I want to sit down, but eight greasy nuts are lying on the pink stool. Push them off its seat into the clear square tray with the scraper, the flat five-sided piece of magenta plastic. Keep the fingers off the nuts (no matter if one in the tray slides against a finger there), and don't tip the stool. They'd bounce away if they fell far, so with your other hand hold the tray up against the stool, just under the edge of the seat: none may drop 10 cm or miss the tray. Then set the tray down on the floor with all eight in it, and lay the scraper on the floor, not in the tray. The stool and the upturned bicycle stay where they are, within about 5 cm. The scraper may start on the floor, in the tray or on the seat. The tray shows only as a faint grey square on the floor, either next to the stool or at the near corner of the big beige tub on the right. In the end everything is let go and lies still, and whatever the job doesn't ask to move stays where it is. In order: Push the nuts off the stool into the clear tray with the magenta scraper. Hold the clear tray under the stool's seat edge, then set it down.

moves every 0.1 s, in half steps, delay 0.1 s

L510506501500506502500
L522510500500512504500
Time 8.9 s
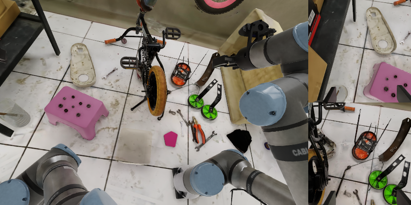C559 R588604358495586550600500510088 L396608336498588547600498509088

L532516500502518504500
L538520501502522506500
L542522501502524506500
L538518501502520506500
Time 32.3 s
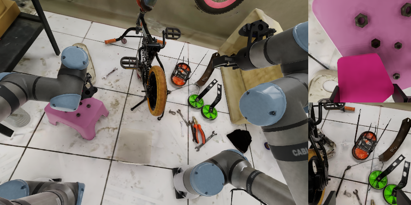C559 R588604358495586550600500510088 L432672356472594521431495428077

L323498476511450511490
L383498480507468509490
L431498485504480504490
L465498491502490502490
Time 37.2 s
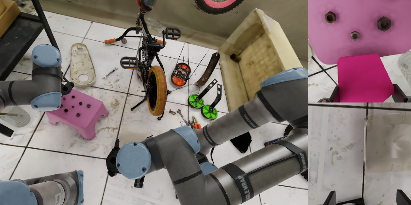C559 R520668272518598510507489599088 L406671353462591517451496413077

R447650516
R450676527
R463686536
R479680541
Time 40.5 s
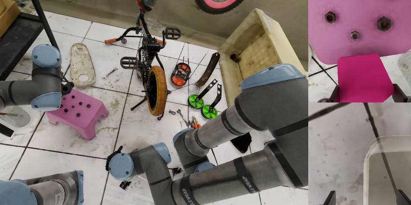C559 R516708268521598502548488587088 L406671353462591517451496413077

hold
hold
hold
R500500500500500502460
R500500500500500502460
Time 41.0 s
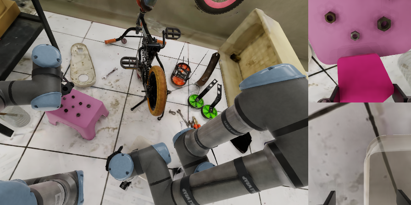C559 R516708268521598502548488587088 L406671353462591517451496413077

R500500500500500502460
hold
R500500502500500500460
R500500502500500500460
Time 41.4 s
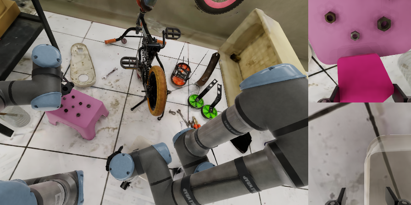C559 R516708268520598501548489587054 L406671353462591517451496413077

R500500502500500500460
R500500502500500500460
R500500500500500500460
R500500500500500500473
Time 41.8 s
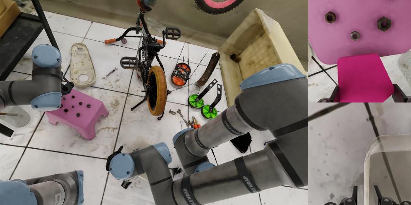C559 R516708268520598502548489587020 L406671353462591517451496413077

R500500500500500500488
R500500500500500500492
R500500500500500500495
R500500500500500500495
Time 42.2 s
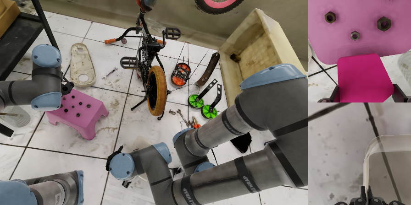C559 R516708268520598502548489587005 L406671353462591517451496413077

R500500500500500500495
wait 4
R500476500
R500450500
R500422500498486502495
R498404500496472504495
R498392500494460506495
R498386498494450506495
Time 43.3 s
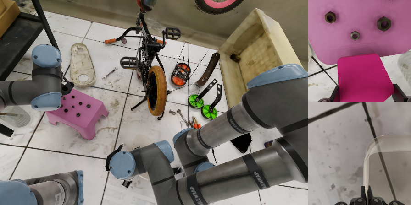C559 R516700268520598502544490589005 L406671353462591517451496413077

R500412498496460506495
R500438498496472504495
R500464500498484502495
R500482500498492502495
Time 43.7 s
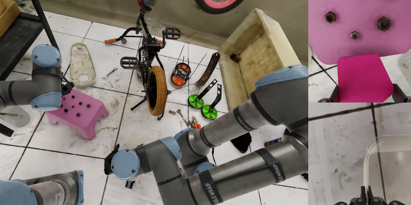C559 R516689268517598503528492596005 L406671353462591517451496413077

R498490500
R498494500
hold
hold
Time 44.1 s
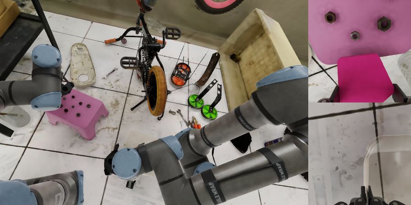C559 R516687268517599502526493596005 L406671353462591517451496413077

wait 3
R500502500500498500495
R500502504500496500495
R497502508500490500495
R495504514500484502495
R490504521498476502495
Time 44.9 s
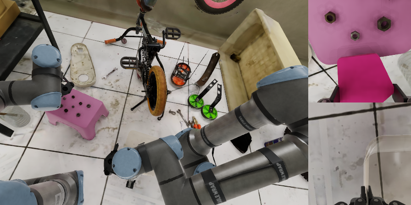C559 R515687268516599502524494597005 L406671353462591517451496413077

R488504527498470504496
R485504535498464504496
R485504541498458506496
R483504547498452506496
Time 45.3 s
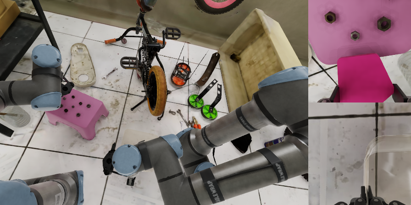C559 R514687271514599503513495599005 L406671353462591517451496413077

R482504553498446506496
R482504559498442506496
R484504563498438504496
R483504567500436504496
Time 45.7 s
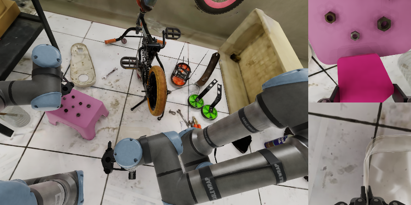C559 R511688277511599505491496600005 L406671353462591517451496413077

R485502571500434504496
R487502573502432504496
R489500575504432502496
R491500576504430502496
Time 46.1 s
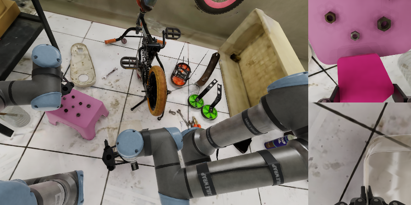C559 R509688285507599507465496593005 L406671353462591517451496413077

R493500578506432500496
R495500578506432500496
R497500576506434498496
R499500574506436498496
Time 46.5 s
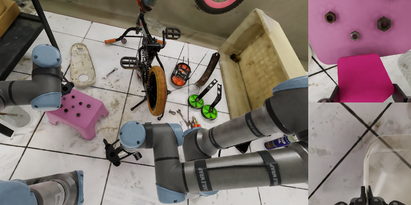C559 R508688294504599511440494579005 L406671353462591517451496413077

R503500572506438496496
R503500570508440497496
R505498567508444497496
R506498561508450497496
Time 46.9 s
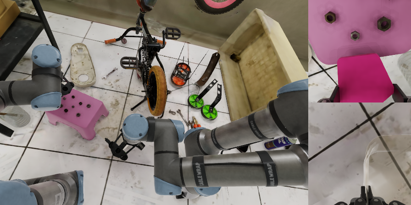C559 R508688303502599514421493561005 L406671353462591517451496413077

R508500555506454496496
R509500547506460496496
R507500541504468496496
R508500533504474496496
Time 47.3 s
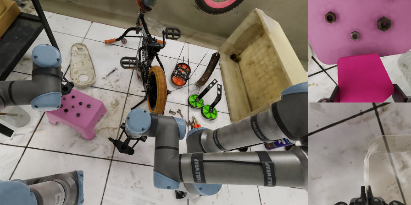C559 R509687310500599517411492544005 L406671353462591517451496413077

R506500523504482496496
R503500514502488498496
R501500508502492498496
R502502504
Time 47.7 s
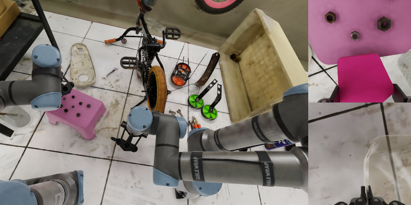C559 R509687313499598518407493536005 L406671353462591517451496413077

hold
hold
hold
hold
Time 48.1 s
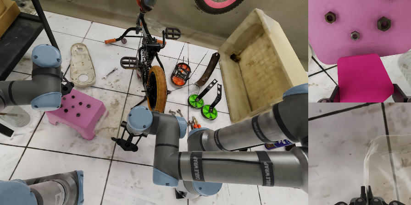C559 R509687313499598519406493534005 L406671353462591517451496413077

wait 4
R484498505
R457498515
R442498520
R449498518
R463498513
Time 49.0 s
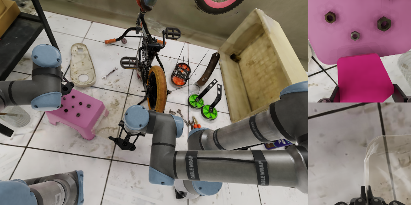C559 R506688315500598519406493534005 L406671353462591517451496413077

R477498508
R488498505
R492498503
R496498502
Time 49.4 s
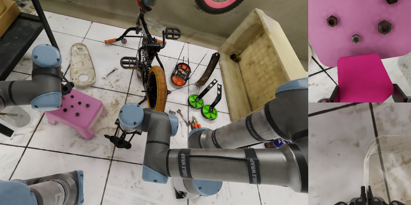C559 R503688316500598519406493534005 L406671353462591517451496413077

hold
hold
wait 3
L496512504500514500490
L493522508500528500490
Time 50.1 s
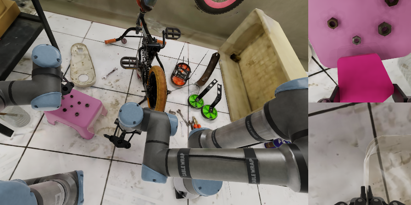C559 R502687316499598519406493534005 L406671353462591517451496413077

L491528509500532500490
L498530504500528500490
L502528500500518500490
L515522491500510500490
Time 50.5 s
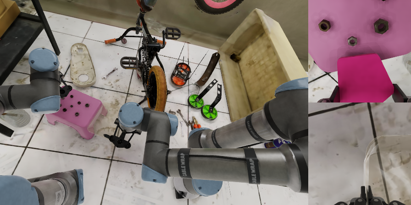C559 R502687316499598519406493534005 L405674354464591522442496419077

L525514486
L533510480
L540504477
L540502475
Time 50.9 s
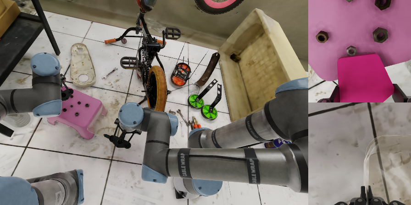C559 R502687316499598519406493534005 L407676353464591523440496420077

L542502473
L542502473
L542502471
L534502478
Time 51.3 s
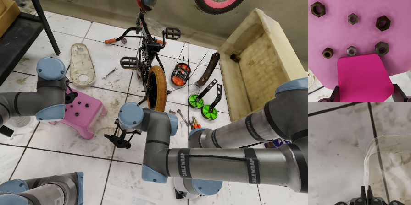C559 R502687316499598519406493534005 L412676350464591523439496421077

L534502478
L534500478
L536500474
L540500473
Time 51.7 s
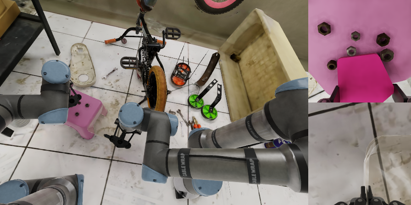C559 R502687316499598519406493534005 L417676347464591523439496421077

L542502473
L542502473
L542502473
L542502473
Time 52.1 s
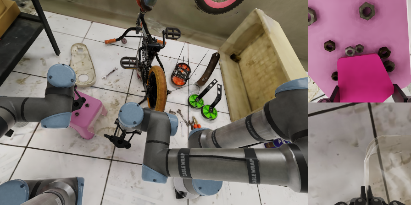C559 R502687316499598519406493534005 L421676344464591523439496421077

L534500478
L534500478
L534500476
L536502474
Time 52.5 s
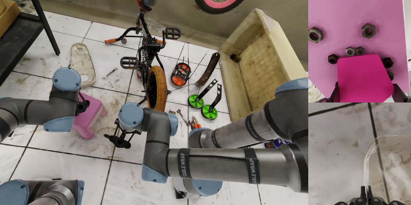C559 R502687316499598519406493534005 L426676341464591523439496421077

L540502473
L540502473
L542502473
L542502473
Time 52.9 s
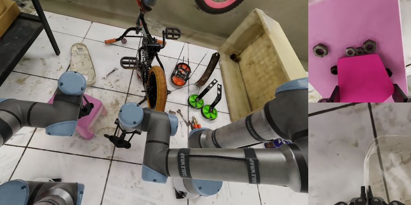C559 R502687316499598519406493534005 L430676339464591523439496421077

L542500473
L534500478
L532500478
L534500478
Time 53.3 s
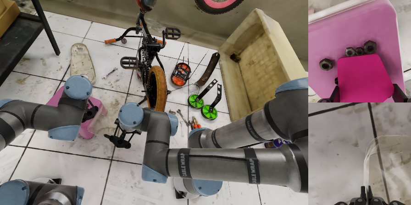C559 R502687316499598519406493534005 L435676336464591523439496421077

L536500476
L540500475
L542500475
L542500475
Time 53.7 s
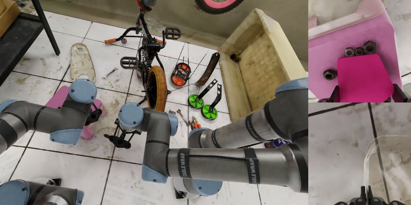C559 R502687316499598519406493534005 L439676333464591523439496421077

L542500475
L542498475
L533498480
L519482489
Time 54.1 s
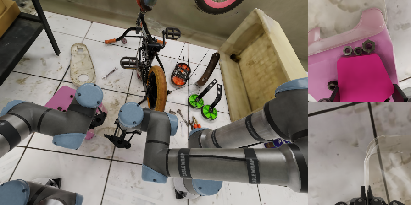C559 R502687316499598519406493534005 L444677330464591522439496421077

L506468496
L466438522
L433414543
L435426542
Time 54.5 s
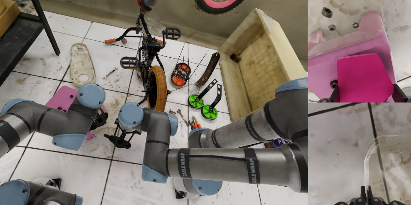C559 R502687316499598519406493534005 L445673329464591523439496421077

L448444532
L469466520
L483482511
L494492506
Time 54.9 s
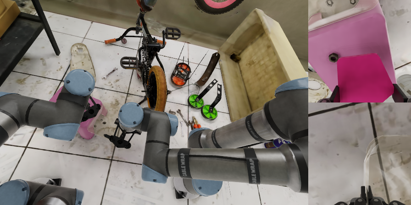C559 R502687316499598519406493534005 L438666333464591523439496421077

L498496504
hold
hold
hold
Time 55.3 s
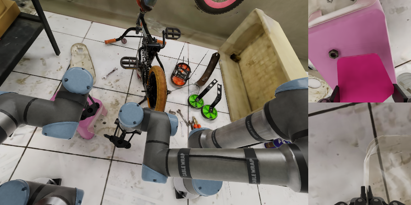C559 R502687316499598519406493534005 L437665334464591523439496421077

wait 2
L478506533500496500490
L415522600500488500490
L342542661500480500490
L353540646500482500490
L346542636500482500490
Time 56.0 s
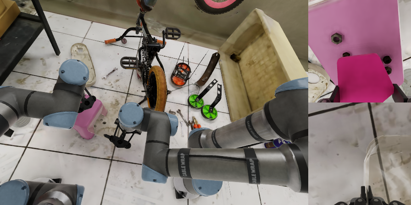C559 R502687316499598519406493534005 L430667344464591521443496418077

L389532590500488500490
L426520557500492500490
L458512531
L479506515
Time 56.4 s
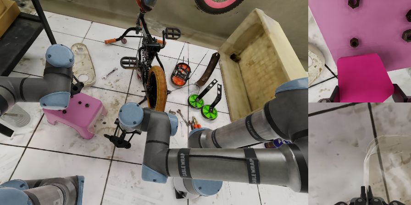C559 R502687316499598519406493534005 L415671356462591519448496415077

L489502507
L494500504
hold
hold
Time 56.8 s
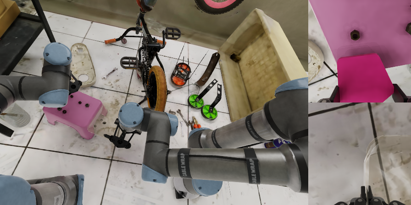C559 R502687316499598519406493534005 L413672358462591519448496415077

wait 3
L508510505500510500490
L513518511500520500490
L517526515500528500490
L517532509500524500490
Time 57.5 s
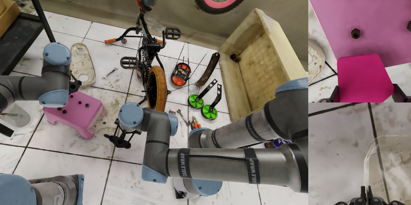C559 R502687316499598519406493534005 L413672359463591520445496416077

L518532503500518500490
L523524492500510500490
L529518484
L536512476
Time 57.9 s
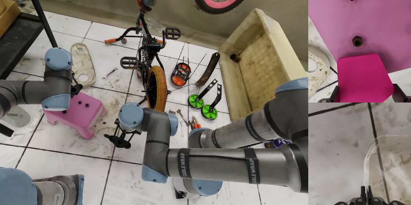C559 R502687316499598519406493534005 L415675360465591523439496421077

L540508473
L540504471
L542504471
L540502471
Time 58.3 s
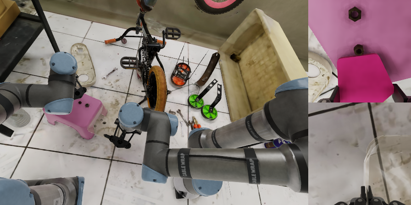C559 R502687316499598519406493534005 L420676357465591524438497422077

L540502471
L540502471
L540502471
L542502471
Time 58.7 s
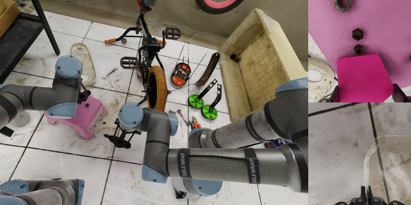C559 R502687316499598519406493534005 L425676354465591524438497422077

L542502469
L542502469
L540502471
L540504471
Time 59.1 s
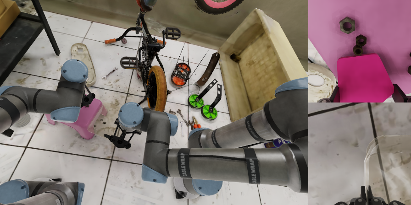C559 R502687316499598519406493534005 L430676351465591524438497422077

L540504471
L540504471
L540502469
L540502469
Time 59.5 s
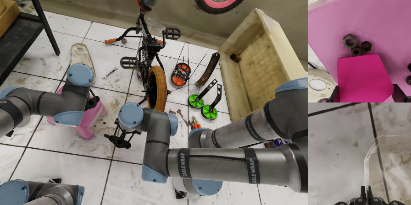C559 R502687316499598519406493534005 L435676348465591524438497422077

L540502469
L540502471
L540502471
L540502471
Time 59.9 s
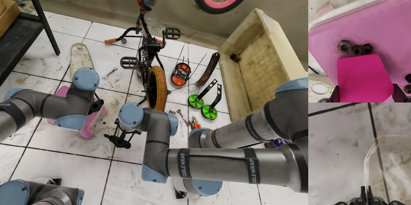C559 R502687316499598519406493534005 L440676344465591524438497422077

L540502471
L540502471
L540502471
L540502471
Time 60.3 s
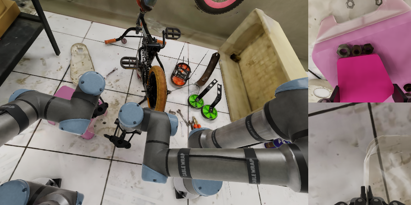C559 R502687316499598519406493534005 L445676341465591524438497422077

L540502473
L525486482
L513470491
L471440518
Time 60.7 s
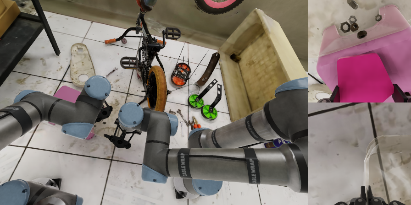C559 R502687316499598519406493534005 L449676338465591523438496422077

L435414542
L435426540
L448446530
L469468518
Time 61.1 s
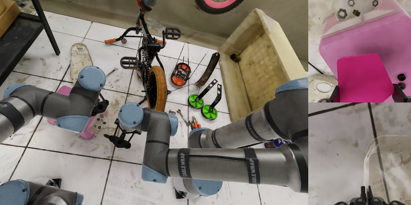C559 R502687316499598519406493534005 L444668341465591524438496422077

L483484509
L492492503
L496496502
hold
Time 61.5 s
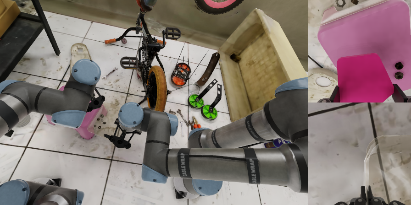C559 R502687316499598519406493534005 L441665343465591524438496422077

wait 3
L484504499500496500490
L436512496500484500490
L373522487500466500490
L316534471500452500490
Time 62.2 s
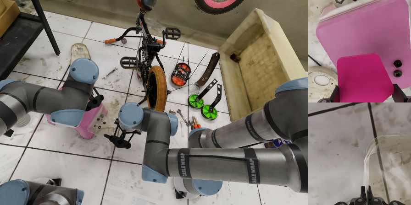C559 R502687316499598519406493534005 L438665343464591523440496420077

L283540453500442500490
L284540441500440500490
L322534441500450500490
L379526453500464500490
